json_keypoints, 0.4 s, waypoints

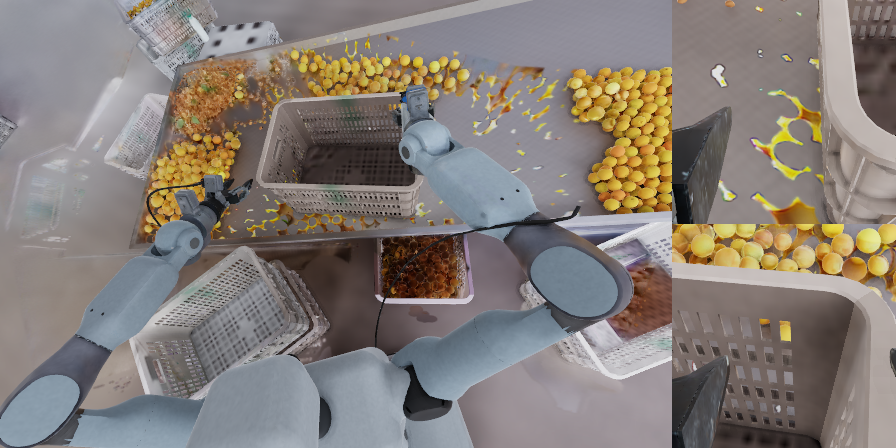R 668 -432 715, 80 -19 -57, -23 -97 0, 66. L 644 119 709, 76 -32 -56, -39 -92 0, 65. Camera 90 -238 1429, 39 14 -91, -25 -94 -25
{"right": {"points": [571.6, -409.2, 782.6, 677.6, -390.0, 714.6, 658.3, -473.4, 714.8]}, "left": {"points": [552.1, 157.7, 777.0, 627.0, 80.1, 709.4, 660.0, 158.5, 709.5]}}

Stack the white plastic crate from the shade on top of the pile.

{"right": {"points": [569.6, -442.1, 778.4, 677.4, -431.5, 711.1, 651.1, -513.7, 711.4]}, "left": {"points": [566.3, 129.2, 774.1, 640.3, 49.9, 707.1, 674.7, 128.6, 707.0]}}
